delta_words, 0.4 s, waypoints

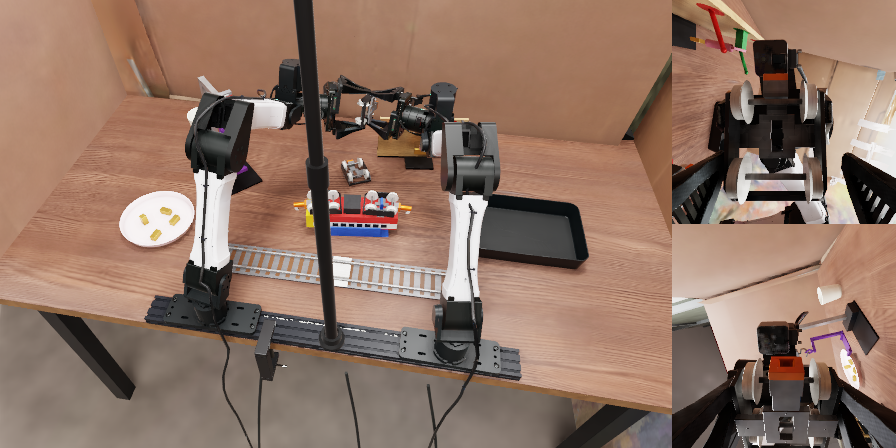R 86 693 988, -92 0 40, -11 96 -24, 64. L 66 677 958, 99 12 7, 10 -97 21, 84. Camera 919, 0 75 66, 100 0 0

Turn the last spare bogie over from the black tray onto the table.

R right 1 down 1 tipaway 0 close 41 L down 6 away 5 tipnear 1 ccw 1 close 61
